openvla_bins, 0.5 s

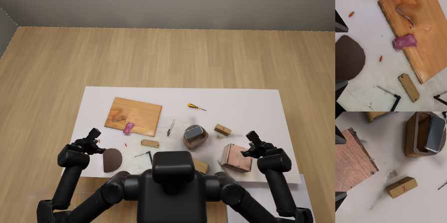R 494 235 1069, -18 13 97, 78 -58 23, 70. L -431 222 1091, 25 14 96, 74 61 -28, 71. Camera 1375, -2 -40 -92

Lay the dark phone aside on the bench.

58 106 177 120 116 48 204 128 128 128 128 128 128 166
